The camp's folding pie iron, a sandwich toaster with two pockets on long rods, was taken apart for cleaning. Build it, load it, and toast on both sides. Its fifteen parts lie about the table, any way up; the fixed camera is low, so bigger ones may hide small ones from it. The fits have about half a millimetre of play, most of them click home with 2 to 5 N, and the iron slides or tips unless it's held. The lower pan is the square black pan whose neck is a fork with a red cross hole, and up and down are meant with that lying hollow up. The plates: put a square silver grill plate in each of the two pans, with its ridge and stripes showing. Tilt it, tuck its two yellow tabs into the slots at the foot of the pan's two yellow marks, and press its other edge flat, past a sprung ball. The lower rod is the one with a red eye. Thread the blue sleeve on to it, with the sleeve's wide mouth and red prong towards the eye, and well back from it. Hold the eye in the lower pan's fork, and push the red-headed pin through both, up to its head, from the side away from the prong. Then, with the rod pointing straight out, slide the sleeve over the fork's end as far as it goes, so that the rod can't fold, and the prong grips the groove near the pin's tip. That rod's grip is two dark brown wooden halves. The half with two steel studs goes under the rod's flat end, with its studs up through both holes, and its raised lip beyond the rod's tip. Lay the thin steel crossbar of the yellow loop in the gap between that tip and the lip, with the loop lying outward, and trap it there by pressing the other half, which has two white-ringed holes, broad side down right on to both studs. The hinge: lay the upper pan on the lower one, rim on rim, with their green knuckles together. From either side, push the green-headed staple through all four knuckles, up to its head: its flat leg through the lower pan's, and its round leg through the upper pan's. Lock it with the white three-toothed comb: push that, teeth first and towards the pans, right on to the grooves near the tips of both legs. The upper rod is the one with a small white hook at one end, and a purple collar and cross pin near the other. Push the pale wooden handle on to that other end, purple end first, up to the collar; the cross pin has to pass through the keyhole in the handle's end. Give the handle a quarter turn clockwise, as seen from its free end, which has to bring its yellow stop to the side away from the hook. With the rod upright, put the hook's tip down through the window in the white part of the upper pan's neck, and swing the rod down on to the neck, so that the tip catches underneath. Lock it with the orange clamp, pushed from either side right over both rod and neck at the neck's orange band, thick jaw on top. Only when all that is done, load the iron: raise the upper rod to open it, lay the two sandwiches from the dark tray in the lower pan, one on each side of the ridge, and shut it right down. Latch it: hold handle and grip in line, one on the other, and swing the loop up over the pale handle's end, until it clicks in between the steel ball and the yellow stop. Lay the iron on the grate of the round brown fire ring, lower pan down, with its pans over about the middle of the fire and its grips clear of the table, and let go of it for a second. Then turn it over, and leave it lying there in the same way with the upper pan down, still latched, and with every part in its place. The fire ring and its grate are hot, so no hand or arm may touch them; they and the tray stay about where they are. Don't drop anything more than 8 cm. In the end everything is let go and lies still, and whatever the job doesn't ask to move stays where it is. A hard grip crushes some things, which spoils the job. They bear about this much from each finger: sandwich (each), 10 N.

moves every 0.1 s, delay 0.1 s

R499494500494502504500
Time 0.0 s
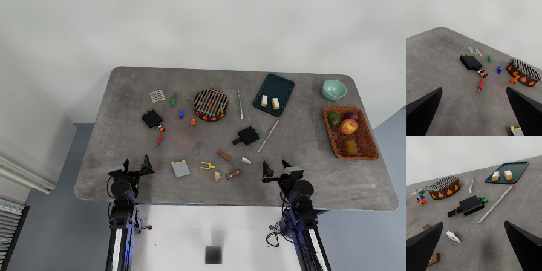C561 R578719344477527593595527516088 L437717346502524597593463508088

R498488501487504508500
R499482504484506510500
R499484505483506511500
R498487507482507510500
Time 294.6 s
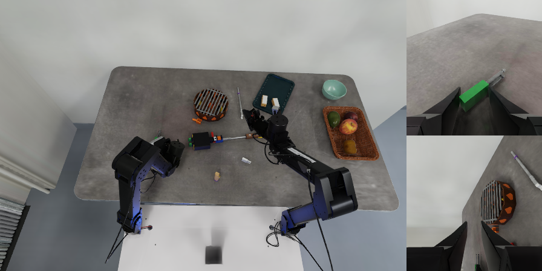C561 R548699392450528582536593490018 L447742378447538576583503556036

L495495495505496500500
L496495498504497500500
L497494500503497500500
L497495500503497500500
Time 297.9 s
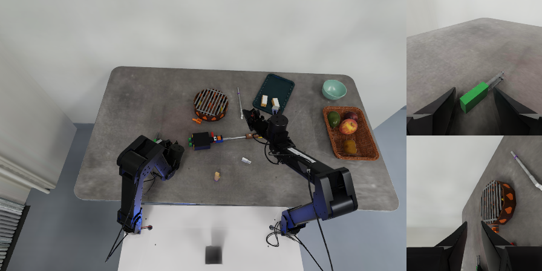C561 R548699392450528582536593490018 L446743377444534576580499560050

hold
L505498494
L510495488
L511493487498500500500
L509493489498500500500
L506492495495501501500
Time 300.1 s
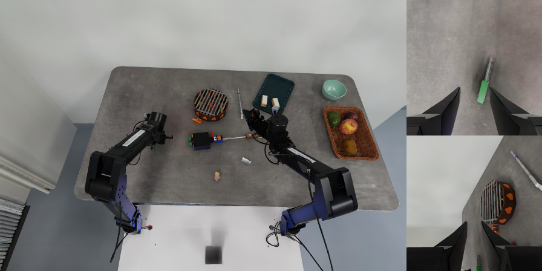C561 R548699392450528582536593490018 L445731376478588542597523503037

L503509487486515489500
L503508490491510492500
L504507495495507494500
L504507498496506494500
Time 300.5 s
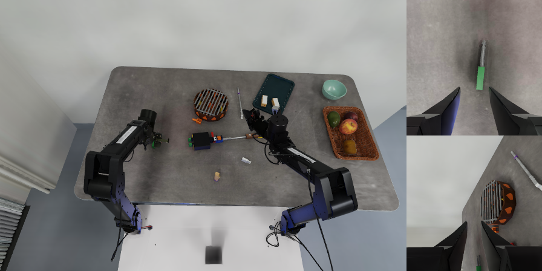C561 R548699392450528582536593490018 L445734372493595531599511487037

L504508498496505494500
L504508497497504495500
L504507497497504495500
L503508498497504495500
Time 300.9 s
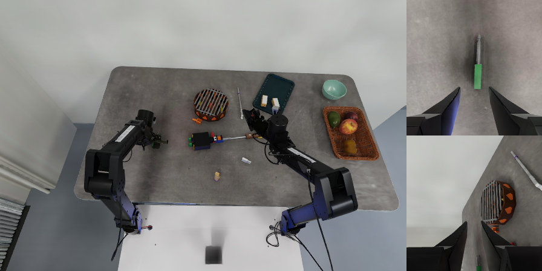C561 R548699392450528582536593490018 L446737371500596527598505482037

L503506499498504495500
L503502499499503497500
L503500500
L503500501
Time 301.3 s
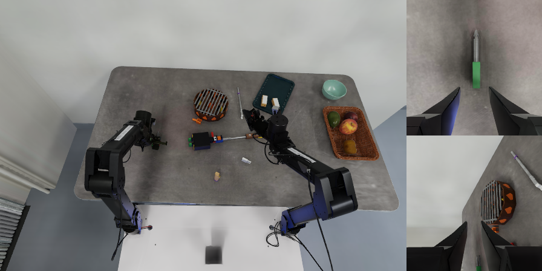C561 R548699392450528582536593490018 L446738371504597524598501478037

L503500501
L503500500
L502499501
hold
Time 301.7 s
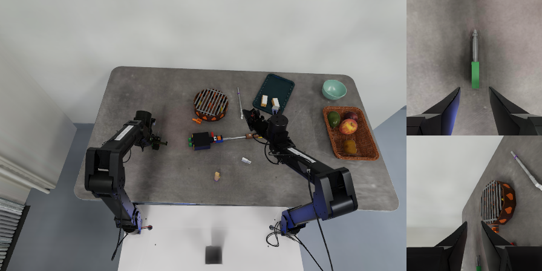C561 R548699392450528582536593490018 L446739371505597524598501478037

hold
hold
hold
L501506501
L501511503
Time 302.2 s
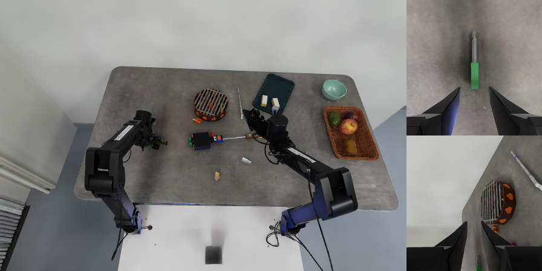C561 R548699392450528582536593490018 L446739371505597524598500478037

L501512503
L501510503
L501509503
L500508502
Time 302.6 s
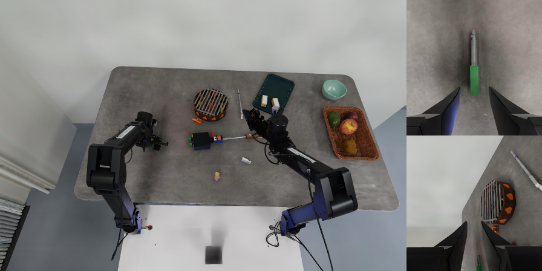C561 R548699392450528582536593490018 L447742372505597524597500478037

L500508502
L500508502
L500506502
L500503501501499500463
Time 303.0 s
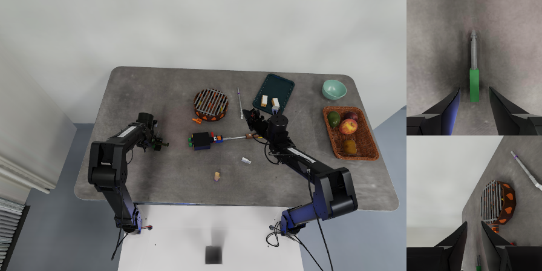C561 R548699392450528582536593490018 L447745373505597524597500478037

L500501500501499500463
L500501500500499500476
L500500500500499500490
L500500500500499500490
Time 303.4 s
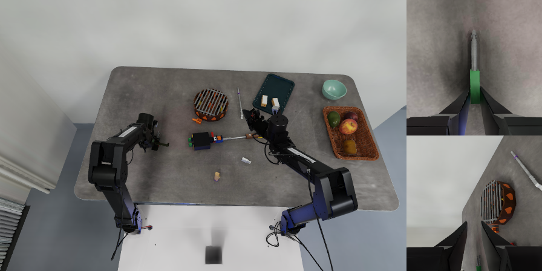C561 R548699392450528582536593490018 L447746373505597524597500478011

L500500500500500500490
hold
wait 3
R493502502493498502540 L508492498500498500490
R486505505486496504540 L516484496499497500490
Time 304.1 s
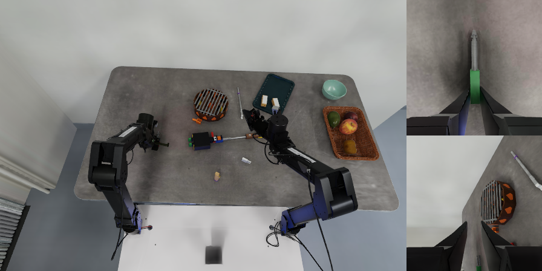C561 R547699392450529582536593489024 L447746373505597524598500478011

R483510504482496505540 L527483493498494500490
R483516501482496505538 L532486492498492500490
R487516500484497504526 L529492490498492500490
R488514499486497504512 L528494488499491500490
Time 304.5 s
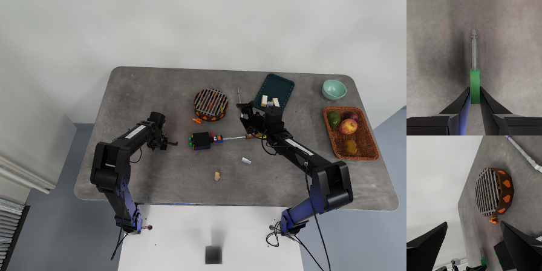C561 R542703394445541573532591473080 L458741370504598521598499483011

R488513499486498504500 L529494487500490501490
R487514499486498504500 L533493486500491501490
R491509499490499503500 L520495492500493501490
R492509498490499503500 L518495491501492501490
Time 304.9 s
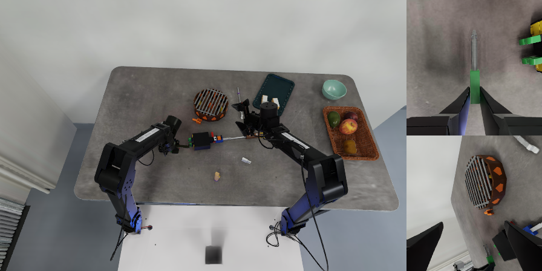C561 R538708394441550564528586459087 L472740364503598520600499491011

R491509498489499503500 L522496487501491502490
R489513497486498504500 L531496482501491501490
R492509497490499503500 L519497489501493501490
R492509497490499503500 L516498488502492501490
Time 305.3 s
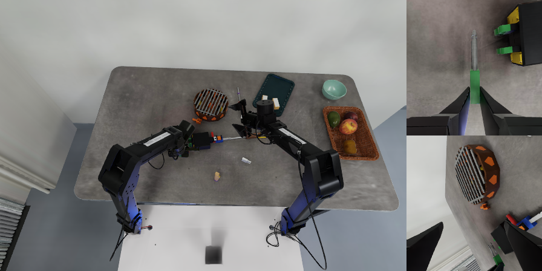C561 R535711394439555557526582449087 L480739359501598520600500498011

R490509497488499503500 L520499485503491502490
R489512496486499503500 L528499480503491501490
R488515493482499503500 L523510486503491501490
R486517492479499504500 L518521493503491501490
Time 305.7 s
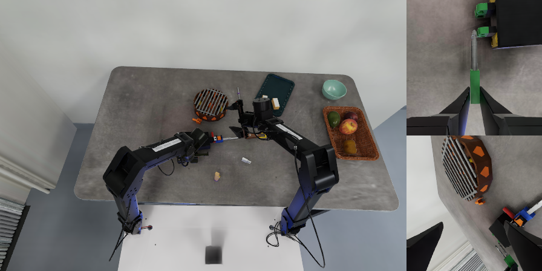C561 R532714393436560548524575438087 L490739352499598522600500506011

R485517490477500504500 L509517499503493501490
R486517488477500504500 L502506502503496501490
R486515487477501503500 L498498505503498501490
R487515487477501503500 L497498504502499502490
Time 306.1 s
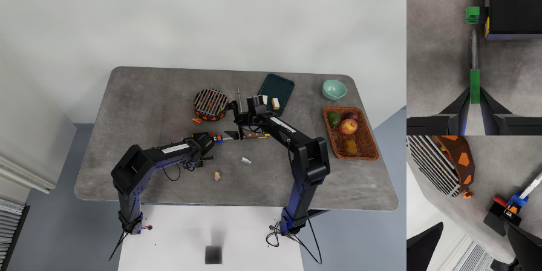C561 R526720391433567532521558421087 L494744350497597523599500512011

R487514486477501503500 L497499503
R489514486476502502500 L497499503
R489512485476502502500 L498499502
R489512484476502501500
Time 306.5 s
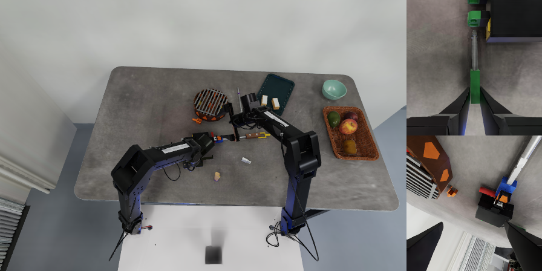C561 R522724387431571515518537409087 L493744351496597524599501512011

R489514483476503501500
R489517483476503500500
R493512487483502500500
R495512490489502500500
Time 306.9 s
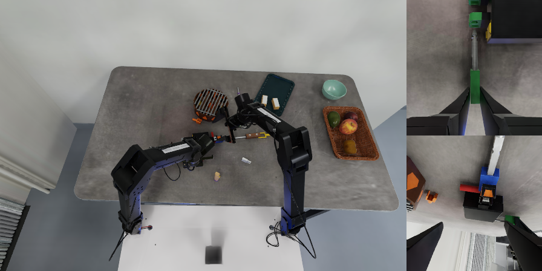C561 R518729383430571498516513402087 L493744351496597524599501513011

R495512494493501500500
R494514494494501500500
R495513494494501500500
R496509496495501500500
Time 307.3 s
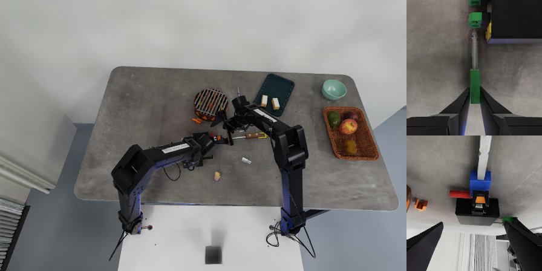C561 R516733381430571494515506401087 L493744351496597524599501513011

R496510496495501500500
R496510495495501499500
R496509495496501500500
R497508496496500500500
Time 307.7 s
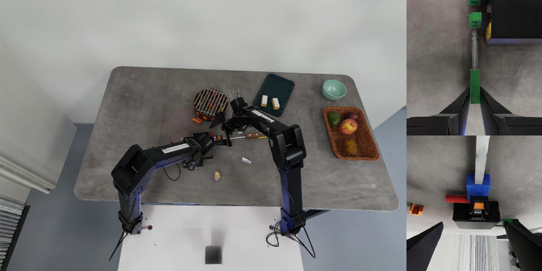C561 R514736380430571492514503401087 L493744351496597524599501513011

R499506497496500500500
R500503497497500499500
R500501496
R500502496
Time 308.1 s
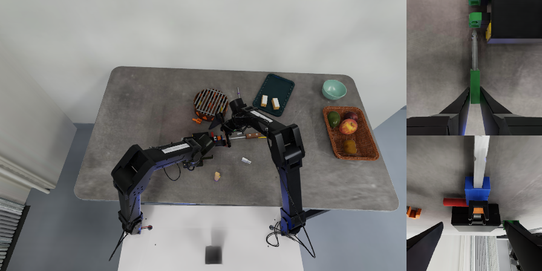C561 R514737380430571492514502401087 L493744351496597524599501513011

R501502497
R501502497
R501501498
hold
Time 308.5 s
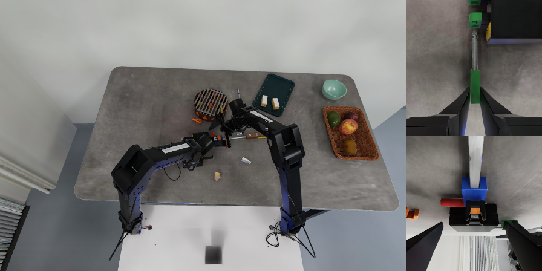C561 R514737379430571491514501401087 L493744351496597524599501513011

hold
hold
hold
R495505500500501500500
R492508500
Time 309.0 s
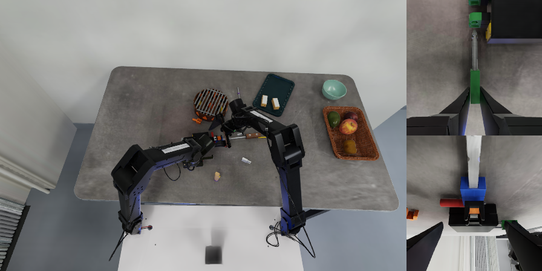C561 R514737379430571490514500401087 L493744351496597524599501513011

R490510500500501501500
R491508500
R493506501
R493505501
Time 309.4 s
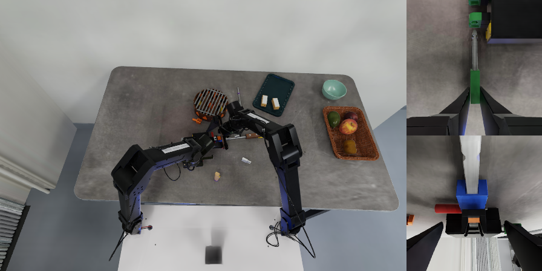C561 R511740379430571491513500401087 L493744351496597524599501513011

R494505500
R494506500
R495505501
R497503501500501500488
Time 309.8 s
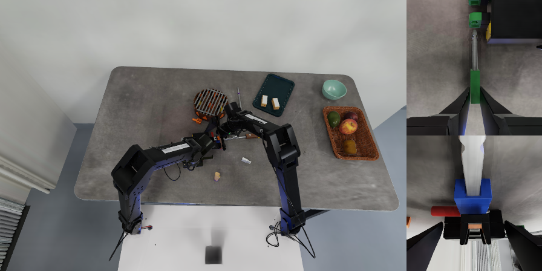C561 R509742379429570491513500401087 L493744351496597524599501513011

R499501501500501500488
R500500501501500500492
hold
hold
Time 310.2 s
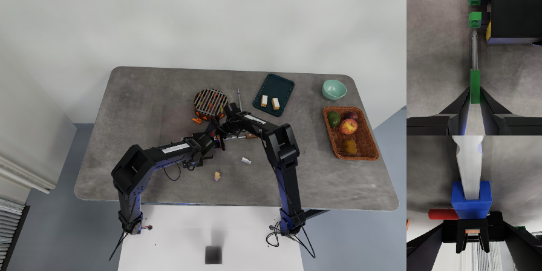C561 R508743379429570491512499401076 L493744351496597524599501513011

hold
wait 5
L500500501499500499490
L500499503497499498490
L500500504497499498490
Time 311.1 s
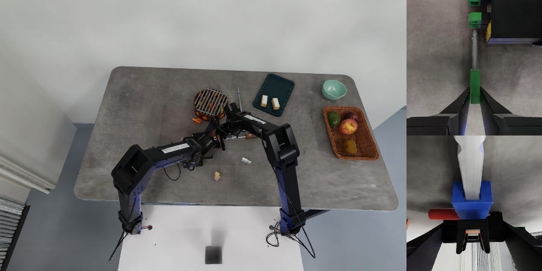C561 R508743379429570491513499401076 L493744352496597524599501513011

L500500503
L500501502
L500500503
L500500503
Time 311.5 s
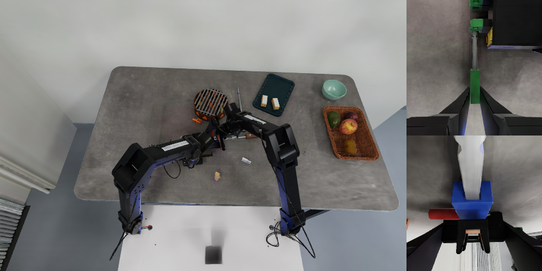C561 R508743379429570491513499401076 L493744353496597523599500514011

L500500503
L500501503
L499501504
L500501503
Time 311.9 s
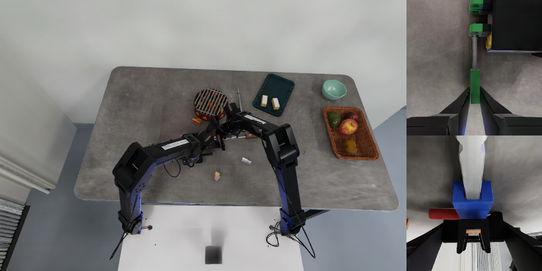C561 R508743379429570491513500401076 L493744354497597523599500514011

hold
hold
hold
L499501505
L499501509
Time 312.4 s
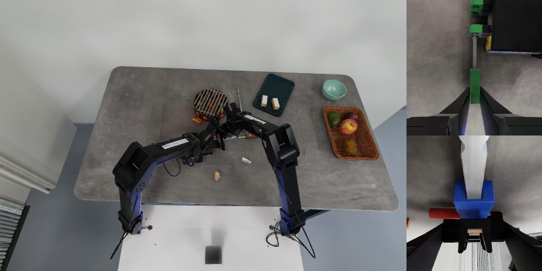C561 R508743379429570491512500401076 L493744355497597522599500514011

L499501512499502500490
L498501512
L498501511
L498501510
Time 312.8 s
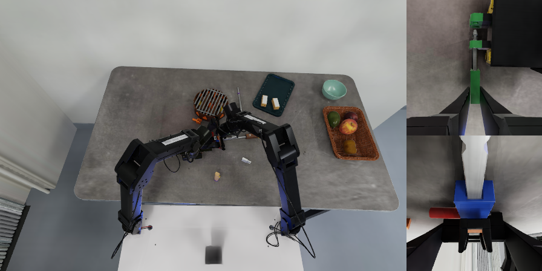C561 R508743379429570492512501401076 L492744360497597522599500513011

L499501505
L499501504
L499501505499501499490
L499501507
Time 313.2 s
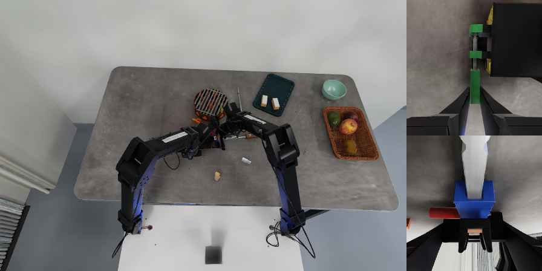C561 R508743379430570492512501401076 L491744362497598521599501512011

L500501507
R499500498 L499501507
R499500498 L499501508
R499500498 L499501509
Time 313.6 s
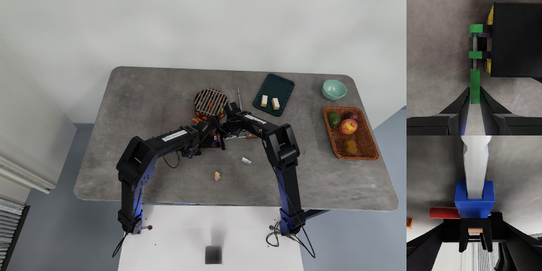C561 R509743380430571492512501401076 L491744363498598520599500511011

R499500498 L499501510
R498500497 L499501509
R498500497 L499501509
R499500497 L499501508
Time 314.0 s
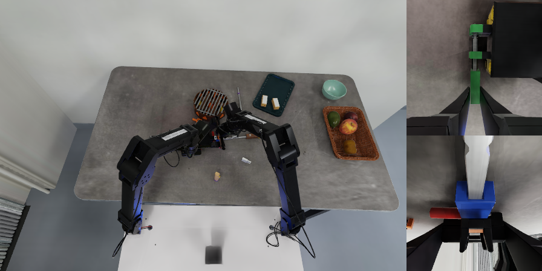C561 R509743380430571493511501401076 L491744363498598519599500511011

R499499497 L499501508
R498499497 L499501508
R498500497 L499500508
R499500498 L499500508
R499500498 L500500504
R499499498 L500500503
R499499498 L500499503
R499500498 L500499503
R499500498 L500500503
R499499498 L500500502
R499499498 L500499502
R499500498 L500500502
L500500502
R499499498 L500500502
L500499502
L499499502
L500500499
L500500495
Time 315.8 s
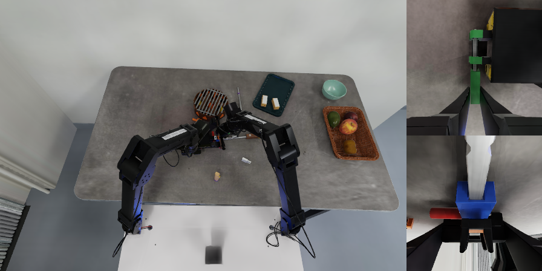C561 R509743380430571493512501401076 L491744364498598520599500511011

L501500492
L501500488
L501500485
L501500483496501500490
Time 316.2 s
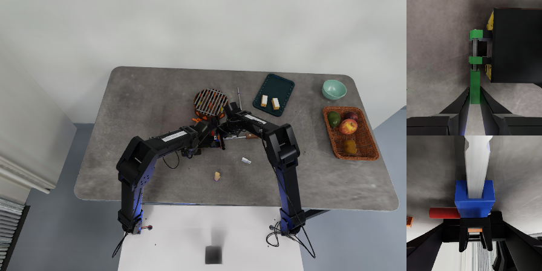C561 R508742380429570492512501401076 L491744364497597524599500512011

R501502501 L502500482496501500490
R502502503 L502500480495502499490
R502502503 L503500478495502499490
R503502505 L503500476495503499490
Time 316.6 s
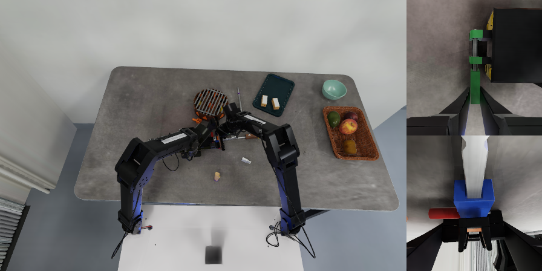C561 R507742378429569490514500401077 L491744362497597525599499514011

R503502507 L504500476495504500490
R504502508502503499500 L504500475494504500490
R504502509502503499500 L505500476493504499490
R504502509502503498500 L505500474492505499490
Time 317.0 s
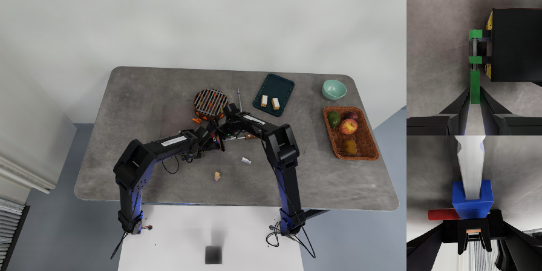C561 R507742377428569488515498401077 L491744360496596526599500515011

R503501509502502498500 L505500472492506498490
R502502508503502498500 L505500472492507498490
R502501507503501499500 L505500475492506498490
R502501507503501499500 L505500476491506499490
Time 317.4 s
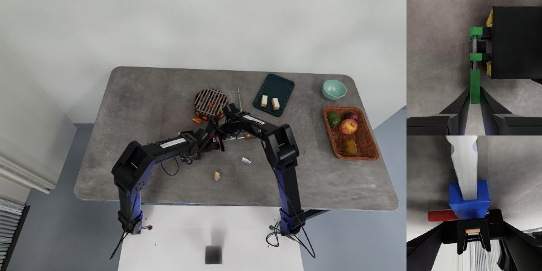C561 R507742376429569488514497401077 L491744359497596528599499516011

R502501507503501499500 L505500476491506499490
R502501507503501499500 L505500476491506499490
R501501506503501499500 L505500476491506499490
R502501506503501499500 L505501476490506499490
R502501507504501499500 L505503478490506499490
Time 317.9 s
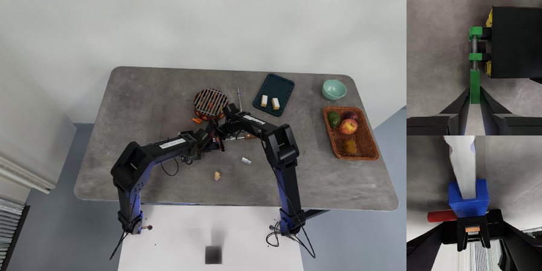C561 R507742376429569487514496401077 L491743359497596529599498516011

R502501507504501499500 L505503478490506499490
R502501508504501499500 L505503478491506499490
R502501508504501499500 L505503479491506499490
R502501508504501499500 L505503479491506499490
R502501508504501499500 L505503479491506499490
R502501508504501499500 L505503479491506499490
R502501508504501499500 L505503479491506498490
R502501508504501499500 L505503479491506499490
R502501508504501499500 L505503479491506499490
R502501508504501499500 L505503479491506499490
R502501508504501499500 L500500500500500500490
R502501508504501499500
R502501508504501499500
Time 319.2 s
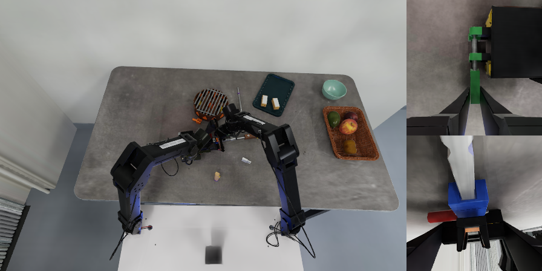C561 R507742376428569488514497401077 L490743359496596529599499516011

R502502506504500499500 L501501496
R502502505503500499500 L501501495
R503502505503500498500 L501500496
R502502504 L501500496
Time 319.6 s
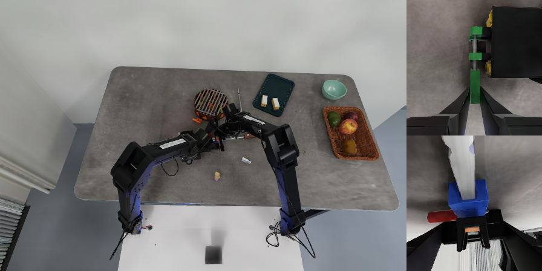C561 R507742377428569488514497401077 L490743359496595530599499516011

R502502504 L502501498496502499490
R503502504 L503502500495502499490
R502502504 L503502501494503498490
R502502503 L504502502494504498490
R502502502 L504503503494504498490
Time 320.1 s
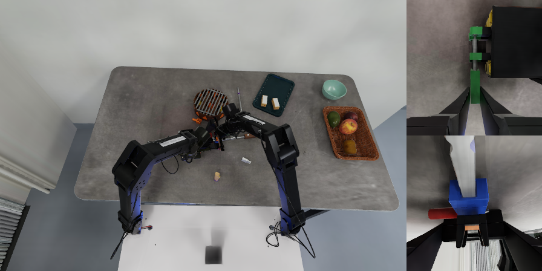C561 R507742377429569489514499401077 L491743360497597526599499515011

R501501501 L505503503495504498490
L503503505496504498490
R499500497 L502503506497504498490
R499500495 L501503507498504498490
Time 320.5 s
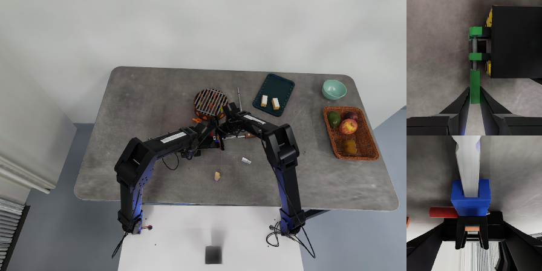C561 R508743379430571492513501401077 L491743362498597522599499512011

R498500494497499502500 L500503508498504498490
R498499493497499502500 L500503506498503498490
R498499493497499502500 L500504507500504499490
R498499492496499502500 L499505508502505499490
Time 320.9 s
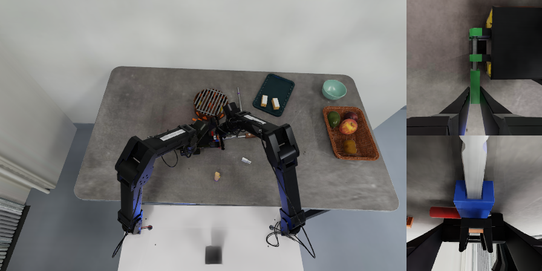C561 R508743380430571493512503401077 L491743364499598520600499509011

R498499492496499501500 L500504508502502499490
R498498493497499501500 L501504508502498499490
R498498494497499501500 L501502507499498499490
R499499495 L501501506497498498490
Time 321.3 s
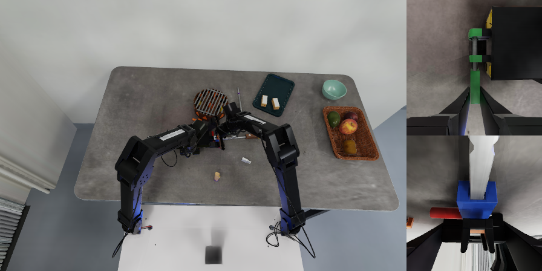C561 R508743380430571493512502401077 L490744364500598520600499506011

R499499496 L500502506497500498490
R498499496 L498503506499502498490
R498499496 L498504505502501499490
R498499497 L499504505503499500490
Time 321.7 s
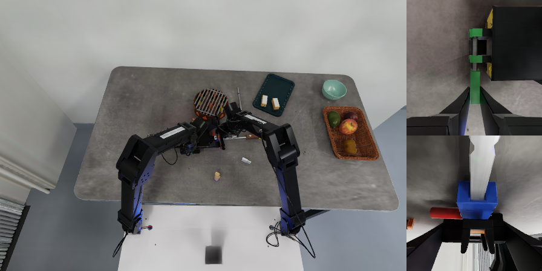C561 R509743380430571493511501401077 L491743364501599517600498506011

R498499497 L499503505503498500490
R498499497 L499503506503498500490
R498499498 L499503506
R499499498 L499502506
